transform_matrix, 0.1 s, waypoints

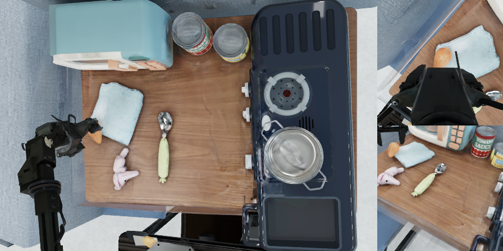R 304 173 67, 5 5 -100, 75 -67 0, 49. Camera 366 -222 750, -3 26 -97, 7 -96 -26
matrix: 0.664 0.746 0.050 0.304 0.744 -0.666 0.051 0.173 0.072 0.003 -0.997 0.067; gripper: 0.049

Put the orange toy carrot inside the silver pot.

matrix: 0.589 0.808 0.019 0.315 0.807 -0.590 0.026 0.182 0.032 0.000 -0.999 0.068; gripper: 0.050
